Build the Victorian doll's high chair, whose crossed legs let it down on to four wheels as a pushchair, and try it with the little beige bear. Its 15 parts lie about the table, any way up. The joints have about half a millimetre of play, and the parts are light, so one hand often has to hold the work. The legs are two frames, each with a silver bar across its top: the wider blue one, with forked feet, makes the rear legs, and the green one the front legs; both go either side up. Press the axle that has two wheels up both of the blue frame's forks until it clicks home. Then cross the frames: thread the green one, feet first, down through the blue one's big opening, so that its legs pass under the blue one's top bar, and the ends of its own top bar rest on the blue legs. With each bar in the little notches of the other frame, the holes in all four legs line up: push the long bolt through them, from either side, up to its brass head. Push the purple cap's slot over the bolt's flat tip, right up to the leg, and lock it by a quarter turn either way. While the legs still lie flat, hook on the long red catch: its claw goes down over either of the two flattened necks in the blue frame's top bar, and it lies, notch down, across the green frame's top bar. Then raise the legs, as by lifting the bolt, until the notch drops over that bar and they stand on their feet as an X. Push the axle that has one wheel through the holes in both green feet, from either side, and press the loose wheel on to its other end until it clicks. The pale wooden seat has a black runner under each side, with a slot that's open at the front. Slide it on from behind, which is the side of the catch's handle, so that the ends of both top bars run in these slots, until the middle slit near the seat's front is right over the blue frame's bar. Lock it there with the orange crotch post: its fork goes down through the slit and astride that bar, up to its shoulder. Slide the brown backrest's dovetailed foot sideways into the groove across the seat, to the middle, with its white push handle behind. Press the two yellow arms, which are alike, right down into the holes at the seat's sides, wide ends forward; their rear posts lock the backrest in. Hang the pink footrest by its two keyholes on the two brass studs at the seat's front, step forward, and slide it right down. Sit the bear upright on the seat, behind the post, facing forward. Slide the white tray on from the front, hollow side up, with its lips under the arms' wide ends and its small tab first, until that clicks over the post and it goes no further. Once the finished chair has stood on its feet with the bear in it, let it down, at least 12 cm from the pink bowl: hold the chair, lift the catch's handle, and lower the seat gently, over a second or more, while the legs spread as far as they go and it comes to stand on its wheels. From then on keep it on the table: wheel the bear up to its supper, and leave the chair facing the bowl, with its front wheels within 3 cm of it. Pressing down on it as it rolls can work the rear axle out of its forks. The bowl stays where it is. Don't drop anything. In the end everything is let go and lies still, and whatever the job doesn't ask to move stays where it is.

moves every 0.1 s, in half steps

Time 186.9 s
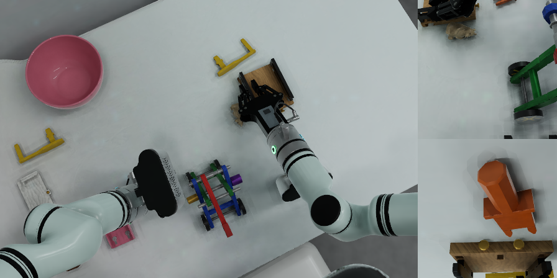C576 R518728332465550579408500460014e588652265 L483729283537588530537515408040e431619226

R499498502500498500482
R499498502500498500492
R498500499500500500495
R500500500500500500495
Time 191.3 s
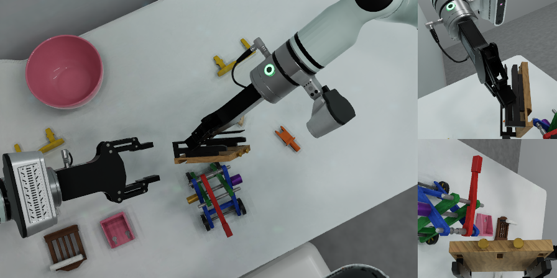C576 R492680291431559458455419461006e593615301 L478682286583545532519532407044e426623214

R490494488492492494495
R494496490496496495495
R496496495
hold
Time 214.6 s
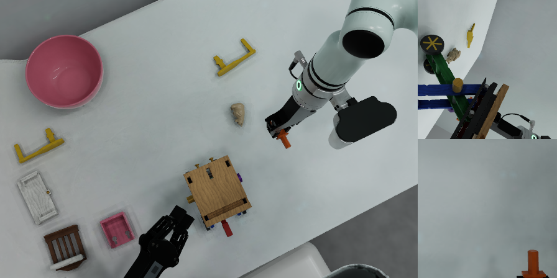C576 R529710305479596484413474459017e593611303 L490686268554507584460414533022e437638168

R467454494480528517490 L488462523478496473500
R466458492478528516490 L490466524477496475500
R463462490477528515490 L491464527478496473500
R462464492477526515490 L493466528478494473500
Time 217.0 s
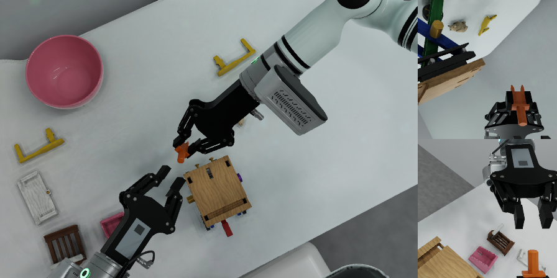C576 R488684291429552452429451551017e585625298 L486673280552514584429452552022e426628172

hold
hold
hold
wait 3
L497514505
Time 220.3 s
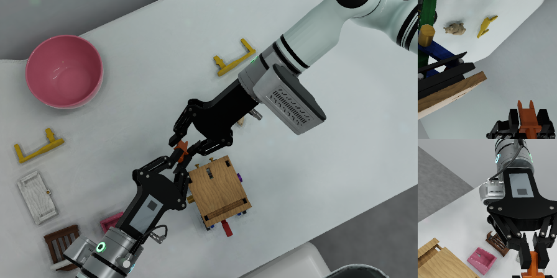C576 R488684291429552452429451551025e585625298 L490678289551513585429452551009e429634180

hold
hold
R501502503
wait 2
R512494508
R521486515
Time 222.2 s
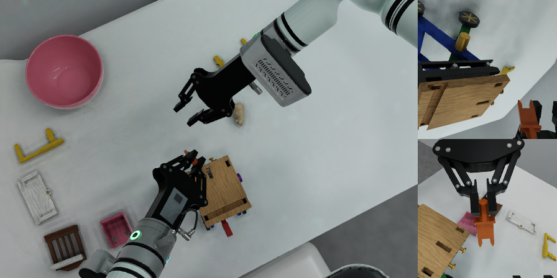C576 R489692307429560462433460563025e578624299 L495683289534554577430460559009e444645176

L520492510470522505492
L520478497472524502492
L514478480474526498492
L514482476475524496492
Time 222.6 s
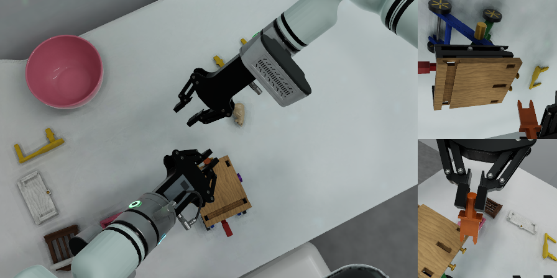C576 R489692307429560462433460562025e578624299 L500680286547567558441475577009e432637196

L503490486485514499492
L504498497485516495492
L504508497479520489492
L499508506475520487492
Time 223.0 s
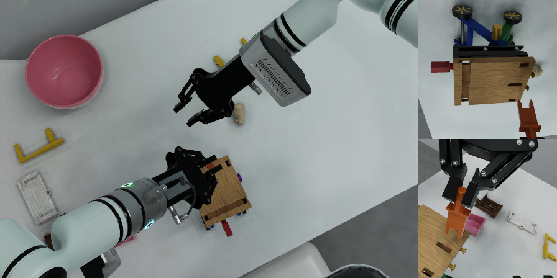C576 R489692307429560462433460562025e578624299 L501680285556570544450487586009e426630204

L501512503473520486492
L500512504484512492492
L501512503495502497492
L504514497
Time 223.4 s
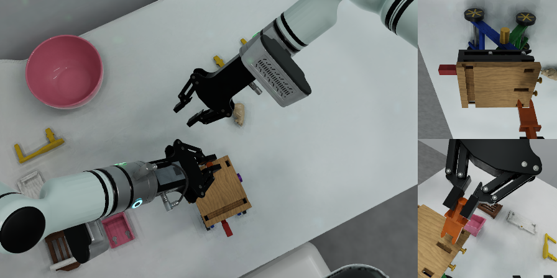C576 R489692307429560462433460562025e578624299 L501683285563571530458499591009e427626212

L501516498498500499492
L500516500
L500510500
hold
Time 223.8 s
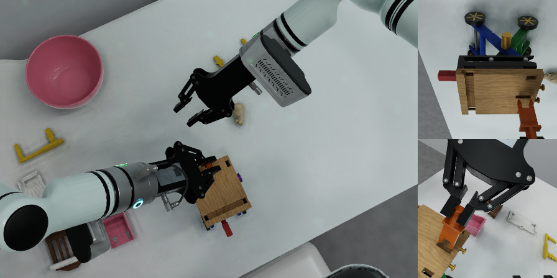C576 R489692307429560462433460562025e578624299 L501685285564571530458500591009e428628212

hold
hold
L500504500501502498492
L501508498
L498512499
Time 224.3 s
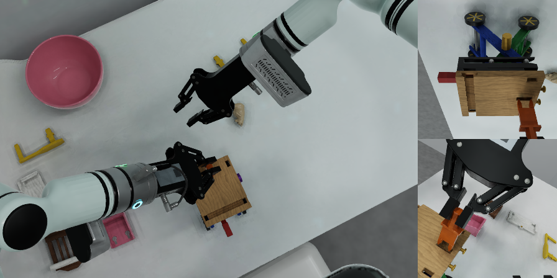C576 R489692307429560462433460562025e578624299 L501686285564571529459500591009e428628211

L500514500
L500510500
hold
hold
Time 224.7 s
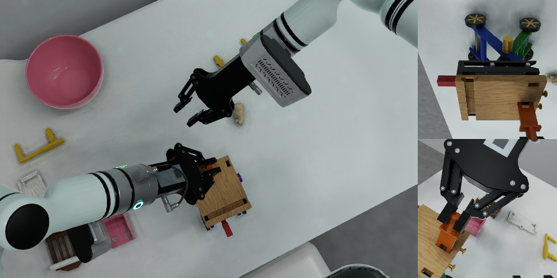C576 R489692307429560462433460562025e578624299 L501687285564571529458500591009e429629211

hold
hold
L500510500
L500518500
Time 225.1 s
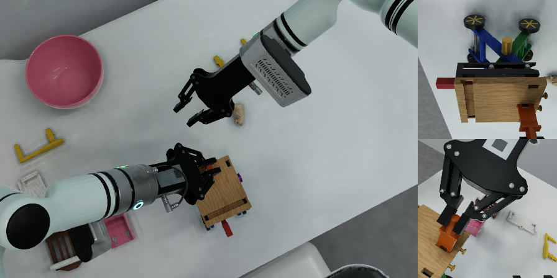C576 R489692307429560462433460562025e578624299 L501688285564571529459500591009e429629211

L499522497
L500520500503500499491
L500514500
L500512500
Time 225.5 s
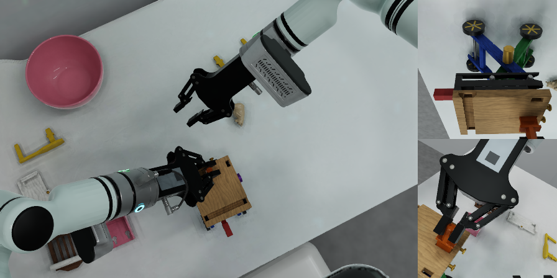C576 R489692307429560462433460562025e578624299 L501692285565570530459499591009e430631210

L500514500
L500510500
L500508500
L500512500
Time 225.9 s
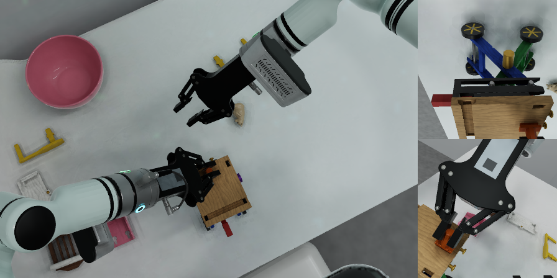C576 R489692307429560462433460562025e578624299 L501694285565570530459499591009e431632210

L501510498
hold
hold
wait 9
L498502499499500502514
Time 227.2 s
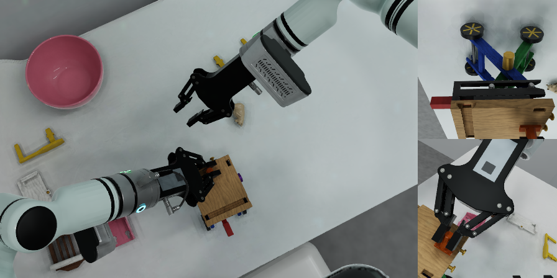C576 R489692307429560462433460562025e578624299 L501695285565570531458499591010e431633209

L498502499499500502509
L499502497499502502506
L501494503
L500494504
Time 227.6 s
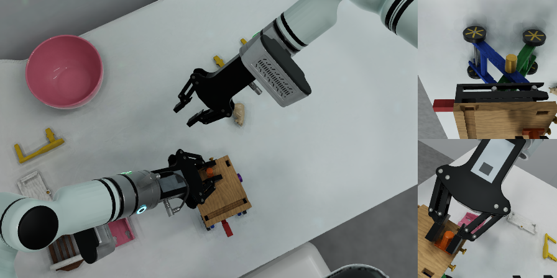C576 R489692307429560462433460562025e578624299 L501695284564571529459499591018e431632210

L500496504
hold
hold
L489488495
L477476488
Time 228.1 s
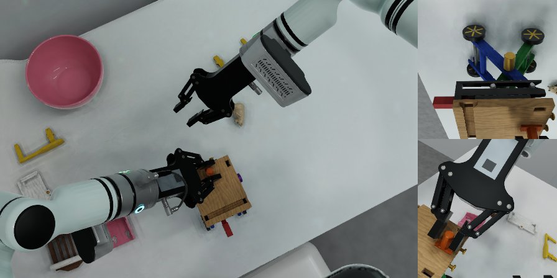C576 R489692307429560462433460562025e578624299 L501694284565570529459499591018e431632210

L458470481501500503504
L447472473499500506500
L439492466497500510500
L436510463496500512500
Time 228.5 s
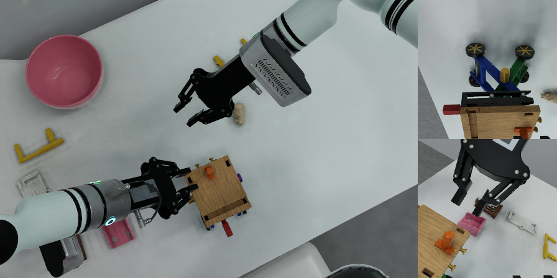C576 R489692307429560462433460562025e578624299 L490690279561573529459498591021e425627204

L439516465496500512500
L441518466496502512500
L440522463497502510500
L442524464495500509500
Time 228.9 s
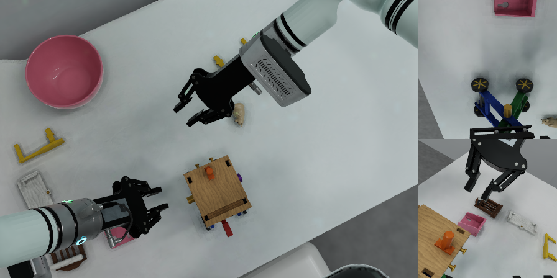C576 R489692307429560462433460562025e578624299 L478694272556578526461497592021e421624198

L439528465495498509500
L439528465497500510500
L440528463495500509500
L442528464495500509500
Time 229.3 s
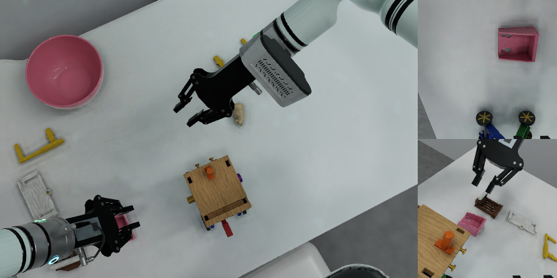C576 R489692307429560462433460562025e578624299 L467699265551582524462496592021e420622193

L442532464497500510500
L445532463495500509500
L443534462495500511500
L444534465495500511500
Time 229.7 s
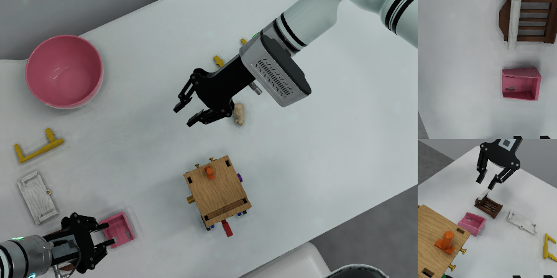C576 R489692307429560462433460562025e578624299 L456705258546586522463496593021e419621189

L447532467495500509500
L466520478
L474520480497500505500
L478520482
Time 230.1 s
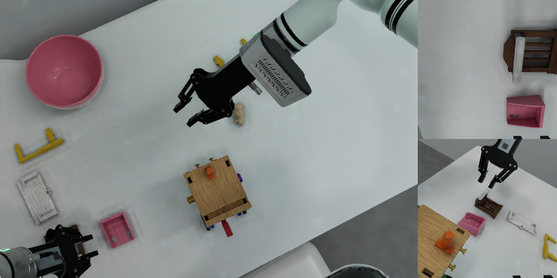C576 R489692307429560462433460562025e578624299 L449709254542588521464496593021e419621187

L475522483497500505500
L480518487
L485514490500500504500
L488512489
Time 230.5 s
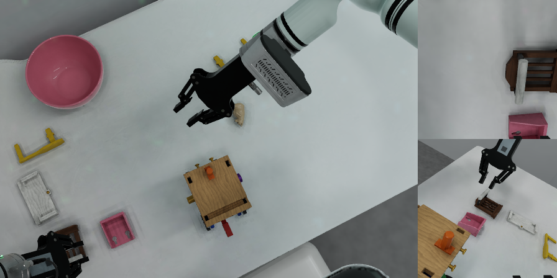C576 R489692307429560462433460562025e578624299 L445713252540590520463495593021e419621186

L489510490498500504500
L488510492
L488510492
L490508493499502502500
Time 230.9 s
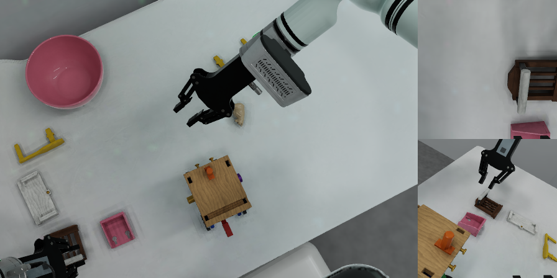C576 R489692307429560462433460562025e578624299 L443714251538590520464495593021e419621185

L496506495
L499504497
hold
hold
L482508491
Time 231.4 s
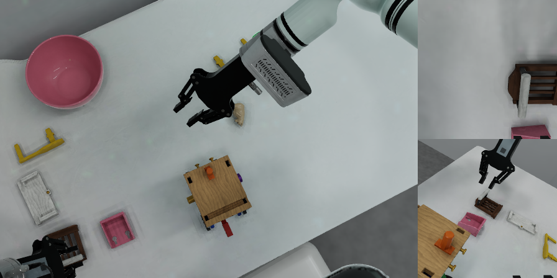C576 R489692307429560462433460562025e578624299 L442715250538591519465495593021e419621185

L463514484
L471528487
L491538495
L504528500
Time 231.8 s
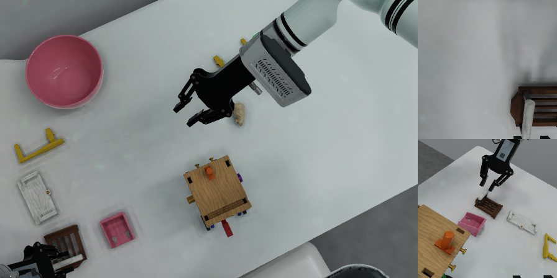C576 R489692307429560462433460562025e578624299 L438720248538591519464496593021e420623186

L507522504
L510522507
L511522505
L509518505
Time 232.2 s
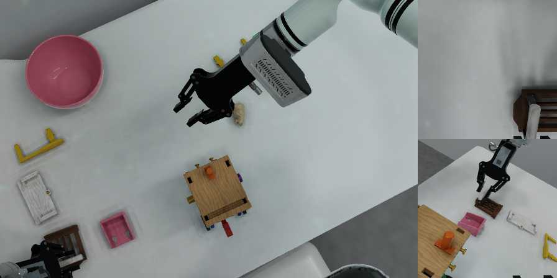C576 R489692307429560462433460562025e578624299 L439724249538591519464496593021e422626188

L507516504
L507512504
L505512503
L505514503
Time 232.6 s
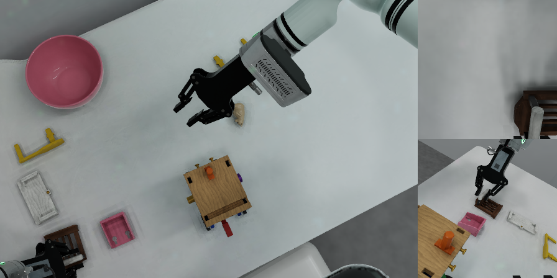C576 R489692307429560462433460562025e578624299 L440726249538591519464496593021e423627189

L506514501
L505508503
hold
L500500500500500500479
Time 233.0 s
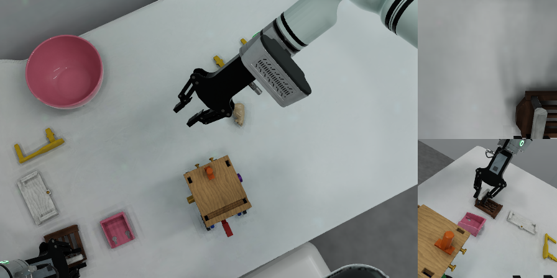C576 R489692307429560462433460562025e578624299 L441728250538591519464496593016e423628189

L500500500500500500479
L500500500500500500489
L500502500500500500492
L500502500500500500492
L500500500500500500491
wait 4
L500482500
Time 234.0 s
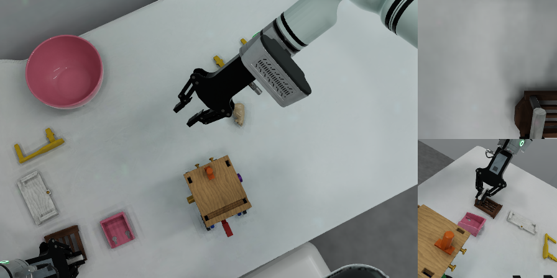C576 R489692307429560462433460562025e578624299 L441728250538590519464496593009e423628189

L500462500
L503450504506490496491
L504450509511478492491
L512452511513470488491
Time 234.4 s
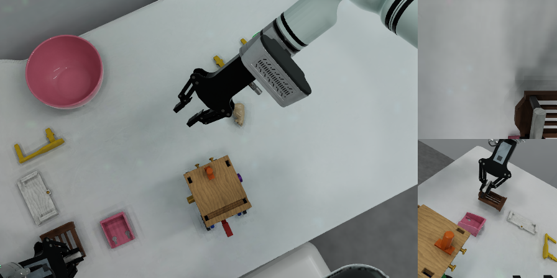C576 R489692307429560462433460562025e578624299 L442719251539588527454493589009e422625182

L520450519515466488491
R506486492489510495495 L527448523516468486491
R512470486479520492495 L530446524517468484491
R517468484477524493500 L531444527516468481491
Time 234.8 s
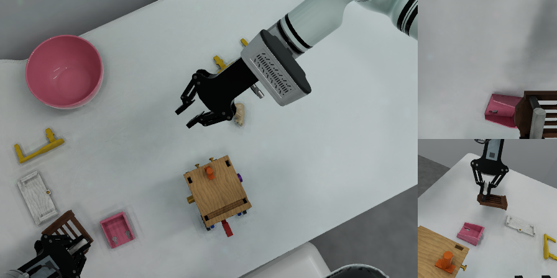C576 R489689305429559462436468570021e583623300 L447710256539581544436490576009e424624171

R517474484477526493500 L533444528516470481491
R514478482479530496500 L532444530516470481491
R513480484480532499500 L536442532515470479491
R513484484482532504500 L537442532516472477491
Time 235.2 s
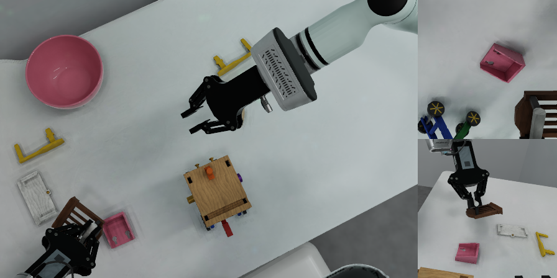C576 R491683301422555470455484588021e597623296 L454697263538568563418493557009e429625161

R511484488485532508500 L539442533518474478491
R509492491490518506500 L524464519510484485491
R508492493492520507500 L524464519510484485491
R505486494487528512500 L529452531515478479491
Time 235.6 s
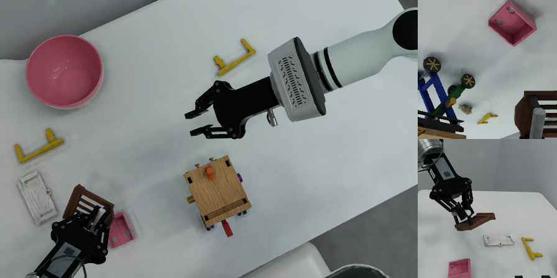C576 R492680299414548480471489595020e607625290 L459688268536557574410499544009e435627156

R507492490491518509500 L528464521511486483491
R507496495491520509500 L526464520509486482491
R501486494490528515500 L530450529514480478491
R505494491492520512500 L528464521511488483491
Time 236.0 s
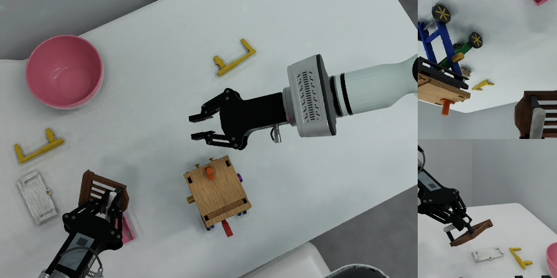C576 R493678297409540490487493599020e614630281 L465680273534546582406509534009e441631153

R504494493492520512500 L525466522511488483491
R502488496491526518500 L529452531514482476491
R504494493492518512500 L528462521512488481491
R505494496491520513500 L525464522512488481491e545526496
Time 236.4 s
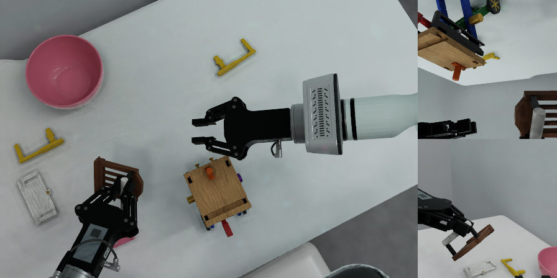C576 R493677296405532500499497600020e617635272 L470674277532537587405517527009e446634152

R503488495492526521500 L530454529515484474491
R504490488487530525500 L542442537519482467491
R504488493486530527500 L537442537519482467491
R502488492488530528500 L536442536521484468491
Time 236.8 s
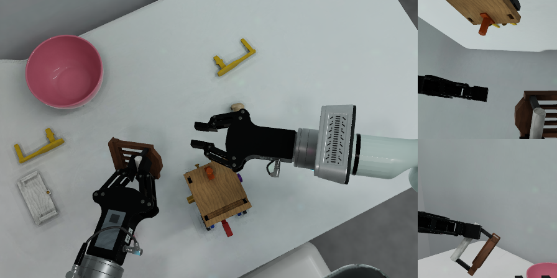C576 R494674294403515518519504598020e614645248 L477663285526518595408534519010e460642153

R503490495489528526500 L535448533521486468491
R502494496489518517500 L520470522512490477491
R503496499493516514500 L515474519509492478491e538512513
R501494498495516515500 L515474519510494480491e537512515
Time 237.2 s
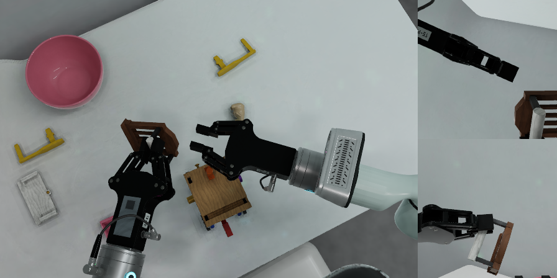C576 R494672293405503530531512594020e606649232 L481656289522505597413546517009e472646156

R502494496492514516500e470504458 L520474519511494479491
R503496499495512513500e483502476 L513480514510496485491
R500498496495510511500 L510484512507496486491e521506511
R498498495495508511500 L506486510507496486491e511504510
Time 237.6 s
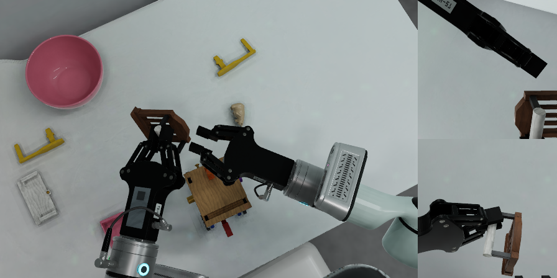C576 R494671292407496538536518591020e601650225 L484653292519497598417554517009e480648159

R499496497497508510500 L509488509507498486491
R501498498497508510500 L508488511506498488491
R501496498497508510500 L506488510507496490491
R501498498495508509500e496500495 L507488508508496488491
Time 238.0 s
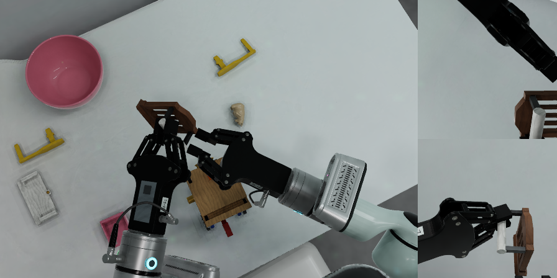C576 R493670292410490543540521589020e597650221 L486651294517491598421558519010e484648161

R500498500497506505500e506500505 L504492506505498489491e494502504
R499504497 L501496503e477502497
hold
hold
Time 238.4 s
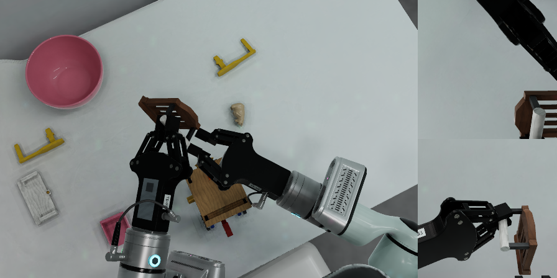C576 R493670291411489544541523588020e599649222 L486650295515489598423561519010e483649162

hold
hold
R504482500492498485500
R506464501485498472500
R509454500488498467500
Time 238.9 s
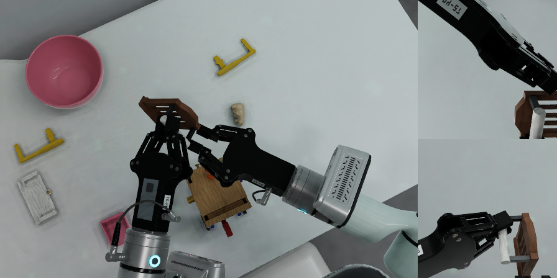C576 R494666292410504544543525587020e607646224 L486650295516489598423561519010e483649162

R506474501487496464500
R504484502495496479500
R501494503501496494500
R502502501505500512500
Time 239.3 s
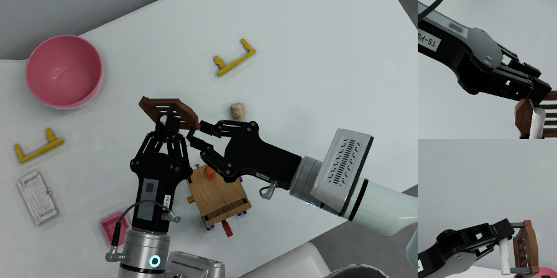C576 R495663292411516542544523587020e618642237 L486650295516489598423561519010e483649162

R502496496513502527500
R499514502514504534500
R495528511513506536500
R482520518505506521500
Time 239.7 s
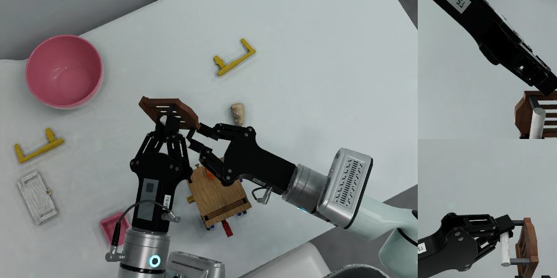C576 R493666293410492543541522589020e601649222 L486650295516489598423561519010e483649162

R474502516500502509500e478518525
R473488513e500512531
R478500509
R483498507
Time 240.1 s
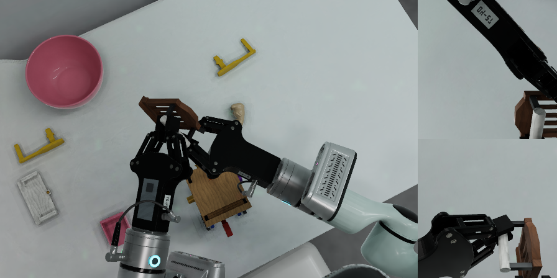C576 R489666295410489543540523589020e598651226 L486650295516489598423561519010e483649162

R485496508
R491498504
R491498504e505502516
R490500506e504504518
